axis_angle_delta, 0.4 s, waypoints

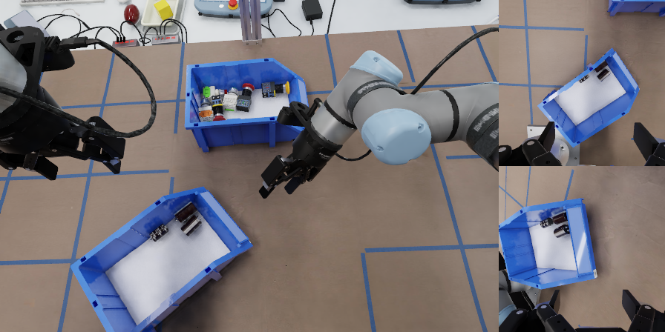R 412 -40 171, -39 56 -73, 30 -68 -67, 80. L 371 232 411, -4 -2 -100, 4 -100 2, 89. Camera 184 -19 814, 41 5 -91, -2 -100 -6

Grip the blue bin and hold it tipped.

right position: -2.3 6.8 -8.2; rotation: 0.81 0.16 0.57 16.6; gripper: 7.9
